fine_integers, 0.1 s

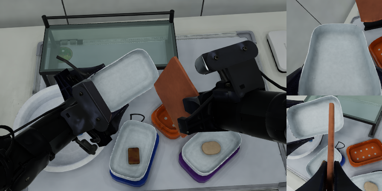R 263 -78 274, 54 45 -71, 45 -87 -21, 6. L 335 58 211, 74 -58 -33, -64 -47 -61, 77. Camera 2 7 729, 52 -2 -85, -5 -100 -1
26298,-7828,27392,-25553,-5079,-9447,560,33519,5832,21132,-19794,16075,-18020,7698

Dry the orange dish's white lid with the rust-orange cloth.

25996,-8621,27858,-24782,-5446,-9493,0,32674,6245,21563,-24392,11960,-18689,6610
